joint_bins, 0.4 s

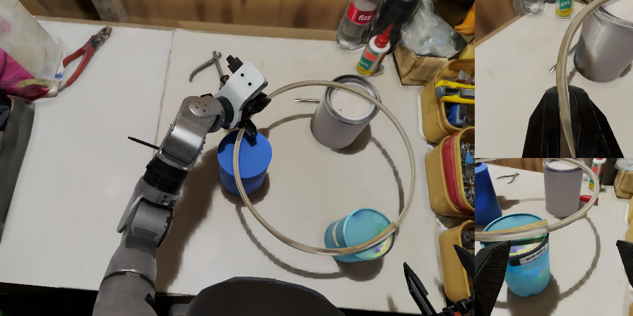R joints 39 -28 -48 -27 42 13 59, 167 -265 173, 86 44 -27, 45 -89 -1, 82. L joints -57 21 -12 14 -9 55 -37, 421 24 146, 59 -61 -53, -71 -70 1, 7. Camera 98 29 732, 32 5 -95, 16 -99 0

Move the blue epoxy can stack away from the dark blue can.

128 128 128 128 128 128 128 255 129 128 129 128 128 127 128 105
